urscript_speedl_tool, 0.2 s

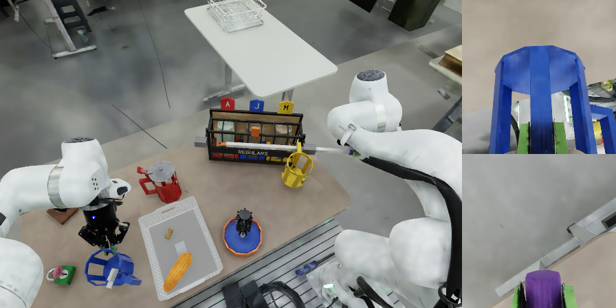R 466 762 581, 26 97 -2, -8 0 -100, 24. L -351 766 220, 2 87 -49, 99 3 11, 17. Camera 943, 0 80 60, 100 0 0

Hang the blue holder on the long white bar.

speedl(in_tool([0.000, 0.000, 0.000, 0.00, 0.00, 0.00]), a=5) # right
rq_move(254) # right
speedl(in_tool([0.026, 0.092, -0.148, -0.29, 0.27, -0.60]), a=5) # left
rq_move(254) # left
